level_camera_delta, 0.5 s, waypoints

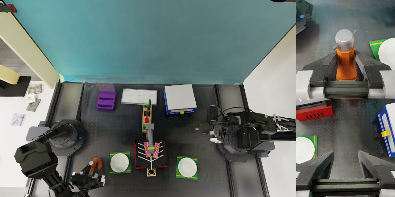R 263 822 252, -58 81 7, 12 1 99, 39. L -268 967 99, 10 42 90, 99 -1 -11, 23. Camera 1034, 1 90 44, 100 -1 0

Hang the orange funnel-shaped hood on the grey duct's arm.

R498499502500501499501 L500499500500500502477
